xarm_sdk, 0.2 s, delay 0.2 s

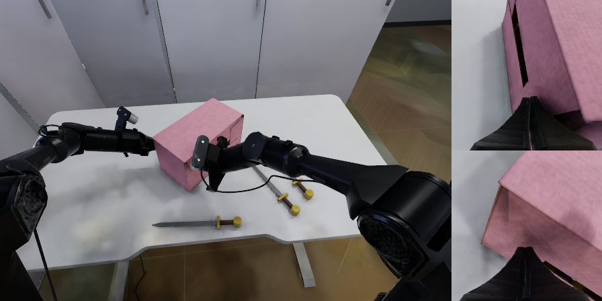R 370 29 96, 39 59 -71, 92 -25 30, 0. L 464 156 97, 36 -75 -56, -77 -58 27, 0. Camera -15 -10 607, 65 -5 -76, -7 -100 0
right.set_servo_cartesian([369.7, 28.6, 96.4, 157.2, -39.6, 90.1])
right.set_gripper_position(0)
left.set_servo_cartesian([464.4, 155.7, 97.4, 153.8, -51.5, -32.0])
left.set_gripper_position(0)

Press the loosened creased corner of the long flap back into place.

right.set_servo_cartesian([359.6, 18.9, 95.8, 156.9, -39.8, 90.2])
left.set_servo_cartesian([474.3, 163.1, 101.8, 152.5, -51.7, -32.4])
